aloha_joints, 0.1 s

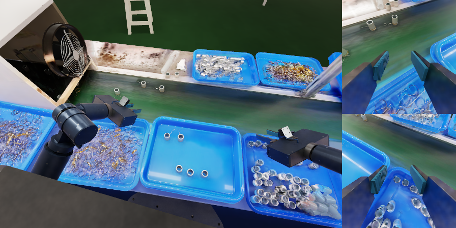R joints 132 -43 17 122 25 -54 -138, 497 -265 110, 56 43 -71, 61 -80 0, 43. L joints -79 -93 125 -134 14 81 -4, 509 273 74, 64 -29 -71, -40 -92 1, 41. Torso joints 546. Base. Head 14 57. Camera 152 21 675, 52 12 -85, 25 -97 1
[-1.376, -1.629, 2.187, -2.333, 0.243, 1.418, -0.064, 0.44, 2.310, -0.748, 0.304, 2.137, 0.441, -0.935, -2.401, 0.47, 0.546, 0.000, 0.000, 0.000, 0.250, 1.000]

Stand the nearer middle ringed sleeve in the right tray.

[-1.401, -1.612, 2.068, -2.321, 0.231, 1.406, -0.102, 0.46, 2.310, -0.748, 0.304, 2.137, 0.441, -0.935, -2.401, 0.47, 0.546, 0.000, 0.000, 0.001, 0.248, 0.998]
